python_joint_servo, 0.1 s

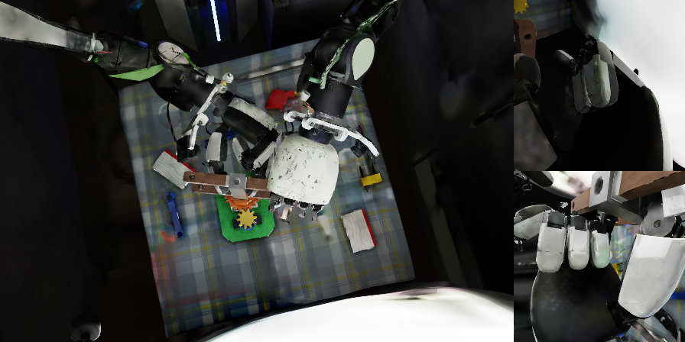R joints -26 -75 49 -133 -29 -21, 502 -46 157, 71 -24 -66, -33 -94 -2, 27, tips 39 102 72, 40 48 77, 22 77 8, 37 76 -6, 51 75 -20. L joints -7 -74 69 33 34 23, 521 19 228, -13 -63 -77, 96 -28 7, 20, tips 45 -92 67, 42 -45 68, 27 -70 9, 41 -69 -5, 55 -66 -17. Camera 666 -52 1104, -19 5 -98, 23 97 0
right.servo_j([-0.462, -1.302, 0.850, -2.317, -0.510, -0.372])
right.gripper.move(0.027)
right.move_thumb(0.039, 0.102, 0.072)
right.move_index(0.040, 0.048, 0.077)
right.move_middle(0.022, 0.077, 0.008)
right.move_ring(0.037, 0.076, -0.006)
right.move_little(0.051, 0.075, -0.020)
left.servo_j([-0.126, -1.289, 1.203, 0.569, 0.588, 0.408])
left.gripper.move(0.020)
left.move_thumb(0.045, -0.092, 0.067)
left.move_index(0.042, -0.045, 0.068)
left.move_middle(0.027, -0.070, 0.009)
left.move_ring(0.041, -0.069, -0.005)
left.move_little(0.055, -0.066, -0.017)

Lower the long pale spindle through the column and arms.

right.gripper.move(0.034)
left.servo_j([-0.149, -1.283, 1.211, 0.541, 0.605, 0.439])
left.gripper.move(0.027)
